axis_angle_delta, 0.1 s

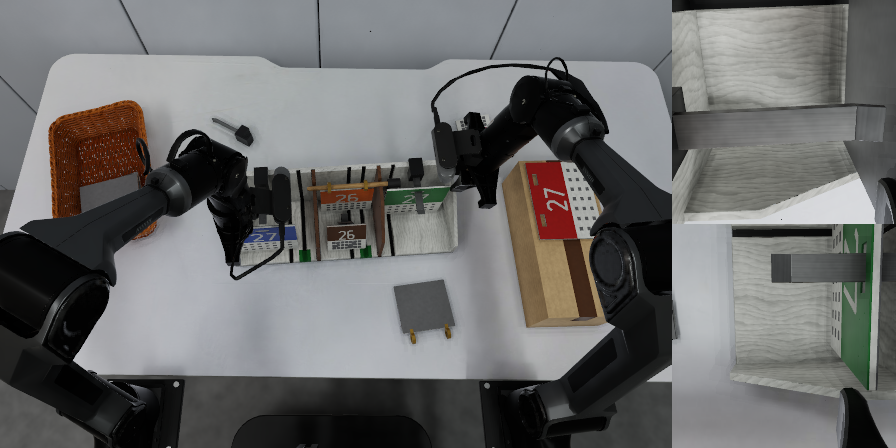R 364 -206 157, 1 25 -97, 100 6 3, 24. L 280 156 124, 1 2 -100, -100 -8 -1, 5. Camera -5 3 877, 37 -1 -93, 0 -100 1

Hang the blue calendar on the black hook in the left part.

right position: 0.0 0.0 0.0; gripper: 2.4
left position: 0.4 0.0 0.1; gripper: 0.0
